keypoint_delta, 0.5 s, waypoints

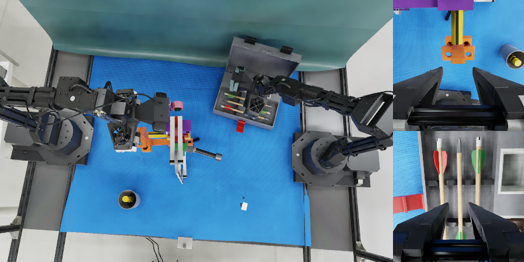R 196 969 361, -26 96 7, 30 1 95, 24. L -151 725 194, 15 99 0, 3 -1 -100, 37. Camera 1047, 1 97 25, 100 -1 0

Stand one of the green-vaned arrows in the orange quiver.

R498538502503500504500500496 L500499500501500495501500504
